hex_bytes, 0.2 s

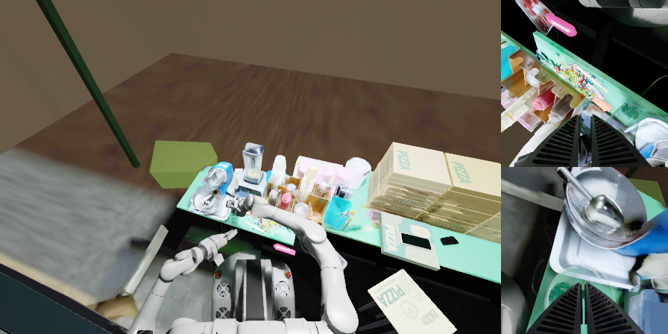R -103 1159 711, -39 84 38, 12 -36 92, 4. L -83 1087 529, 54 52 67, -78 61 16, 14. Camera 1247, 1 73 68, 100 -1 0

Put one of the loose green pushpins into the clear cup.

80080080080680B7EEDC7800800800800800800E03
